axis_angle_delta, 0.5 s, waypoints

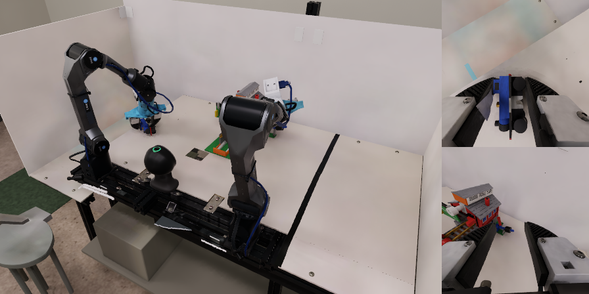R 394 -210 343, 90 25 -35, 36 -88 30, 57. L 291 332 167, 26 42 -87, 84 -54 -1, 54. Camera -543 -509 840, 71 40 -57, 49 -87 0

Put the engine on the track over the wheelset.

right position: -14.4 11.9 9.0; rotation: -0.36 0.05 0.93 19.3; gripper: 5.6
left position: 3.8 2.4 13.8; rotation: 0.46 -0.36 -0.81 31.5; gripper: 1.3
